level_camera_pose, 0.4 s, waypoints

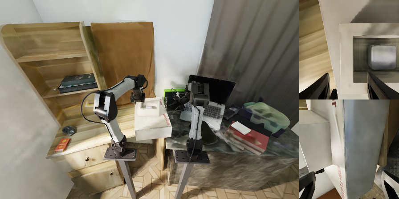R 170 600 736, -81 58 -10, 58 81 7, 91. L -97 526 713, 1 94 34, 100 1 -5, 51. Camera 742, -2 57 82, 100 3 0
R542650434419558490558581507091 L476632428501594534600501495051

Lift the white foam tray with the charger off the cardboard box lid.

R533648433417554490554584505090 L475633428501594533600501494050
